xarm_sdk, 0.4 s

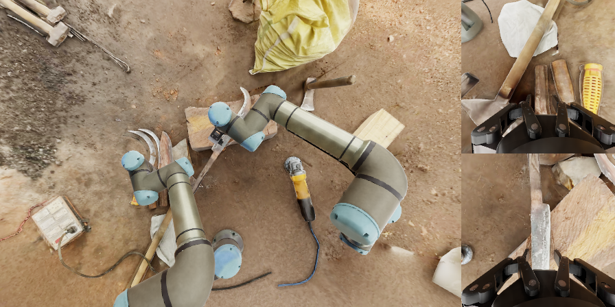R 507 151 115, 0 -9 -100, 83 56 -5, 61. L 367 539 15, -35 3 -94, 32 94 -9, 53. Camera 312 210 1115, 9 -3 -100, -32 -95 0
right.set_servo_cartesian([506.8, 151.1, 114.8, -177.2, 4.5, 124.5])
right.set_gripper_position(587)
left.set_servo_cartesian([367.5, 538.6, 15.2, -174.7, -20.0, 159.4])
left.set_gripper_position(516)

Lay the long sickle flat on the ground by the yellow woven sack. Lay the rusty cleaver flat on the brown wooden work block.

right.set_servo_cartesian([506.5, 151.1, 111.9, -177.2, 4.5, 124.6])
right.set_gripper_position(547)
left.set_servo_cartesian([371.0, 536.9, -0.2, -174.7, -20.0, 158.8])
left.set_gripper_position(429)
